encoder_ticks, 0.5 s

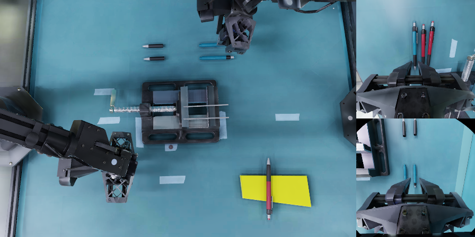R joints -35 17 20 18 38 -48, 218 -84 50, -1 34 -94, 100 0 -1, 26. L joints -18 15 28 -3 57 167, -108 171 17, 2 21 -98, 100 -5 1, 17. Camera -156 1 782, 22 3 -98, -1 -100 -4
1650,2242,2275,2258,2485,1500,26,1846,2224,2362,2010,2701,3944,17

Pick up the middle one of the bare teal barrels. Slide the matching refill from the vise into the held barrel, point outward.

1650,2242,2275,2258,2485,1500,27,1846,2187,2349,2011,2747,3941,22
